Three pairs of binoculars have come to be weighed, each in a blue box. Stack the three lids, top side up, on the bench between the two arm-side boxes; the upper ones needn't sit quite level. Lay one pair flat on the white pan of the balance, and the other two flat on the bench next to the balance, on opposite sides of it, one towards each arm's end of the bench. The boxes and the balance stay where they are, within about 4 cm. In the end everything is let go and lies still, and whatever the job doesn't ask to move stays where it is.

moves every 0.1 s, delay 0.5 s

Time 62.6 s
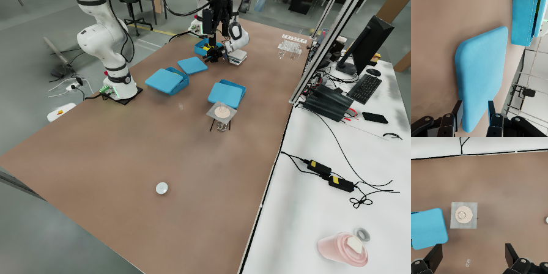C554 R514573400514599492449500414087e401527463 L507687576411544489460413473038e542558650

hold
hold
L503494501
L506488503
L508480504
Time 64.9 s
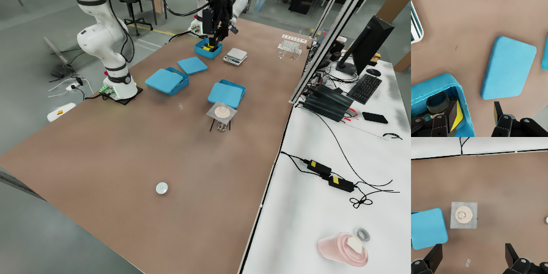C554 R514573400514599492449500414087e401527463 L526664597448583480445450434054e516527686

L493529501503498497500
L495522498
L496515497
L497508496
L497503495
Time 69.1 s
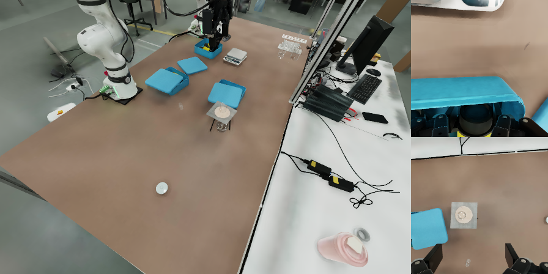C554 R514573400514599492449500414087e401527463 L523691609470595490455476414048e519531674

L500482501
L501476502
L500472504
L500468506
L499466508
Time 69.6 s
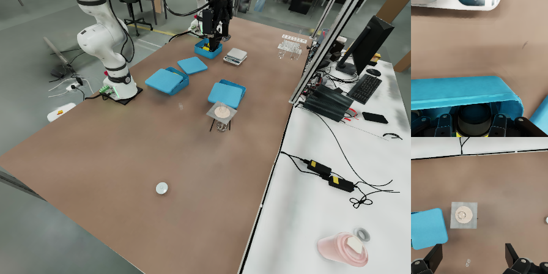C554 R514573400514599492449500414087e401527463 L523691609470595490454476415044e519531675

L499462510
L498459511
L499453513503499500490
L499449514503499499490
L500449515503498499490
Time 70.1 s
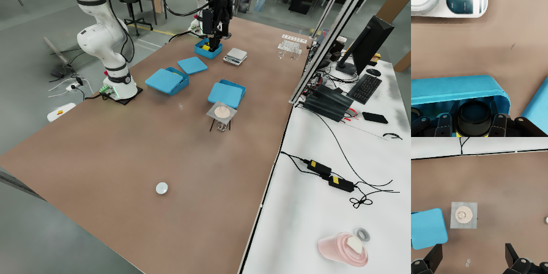C554 R514573400514599492449500414087e401527463 L523686606470595488453474416044e517529678

L501452517503498499490
L502466518503498499490
L503479519504498499490
L503489519504498499490
L504494517505498499490
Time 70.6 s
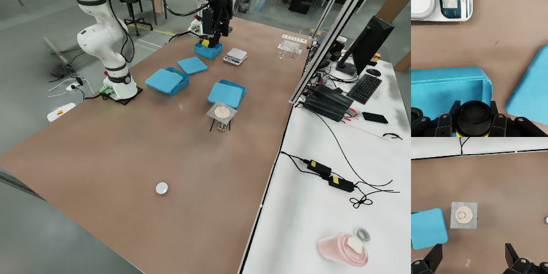C554 R514573400514599492449500414087e401527463 L522673605469594488452473416044e511526688

L504495516504498499490
L504494515504498499490
L504494512503498499490
L502495509
L501496505
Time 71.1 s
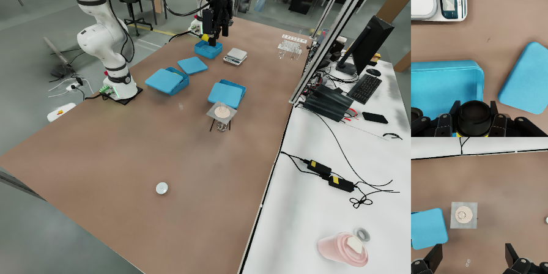C554 R514573400514599492449500414087e401527463 L522664605469594487452473416044e506524697

L500499502
hold
L500501498
L500502498
L500501498
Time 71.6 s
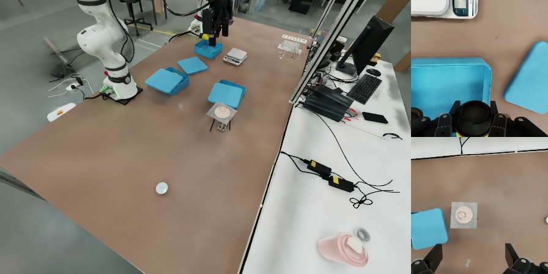C554 R514573400514599492449500414087e401527463 L523663609470595490454476415044e504524699

L500501498
L500501498
L500501498
L500501498
L500501498
L513503502
L526504506
L548505512
L564506516
L576507519
L581509520499503502490
L582510520499503502490
